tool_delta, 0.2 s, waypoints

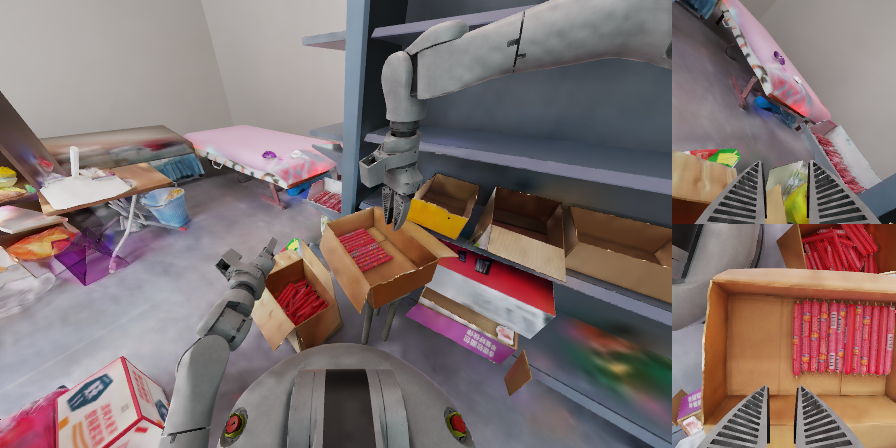R 159 332 469, 9 99 6, -42 -2 91, 25. L -230 484 544, -2 23 97, 65 -73 19, 42. Base. Camera 986, 0 58 81, 100 0 0

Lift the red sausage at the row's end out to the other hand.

R500500500500500500499 L500500500500499500499 B515501497
